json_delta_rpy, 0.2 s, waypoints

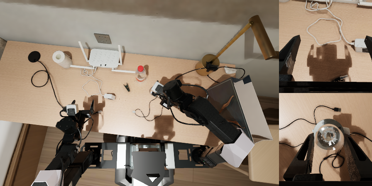R 330 -81 211, 44 26 -86, 80 -54 24, 41. L 292 332 164, 90 2 -44, 3 -100 0, 94. Camera 185 39 865, 22 0 -98, 0 -100 0

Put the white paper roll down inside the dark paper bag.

{"right": {"position": {"x": -6.4, "y": -30.8, "z": 23.8}, "rotation": {"roll": -1.6, "pitch": -3.0, "yaw": 1.6}, "grip": 0.00}, "left": {"position": {"x": 20.6, "y": 10.1, "z": -6.0}, "rotation": {"roll": 0.0, "pitch": 2.3, "yaw": 1.5}}}
